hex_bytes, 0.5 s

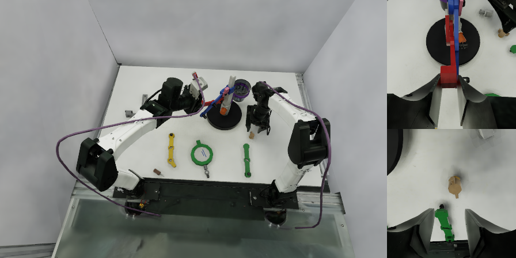R 293 847 452, 2 99 10, 99 -1 -16, 45. L 28 697 493, 74 43 51, 57 0 -82, 20. Camera 930, 0 88 47, 100 0 0

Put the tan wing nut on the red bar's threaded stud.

8348228658047B180C854802806805800800800FFF
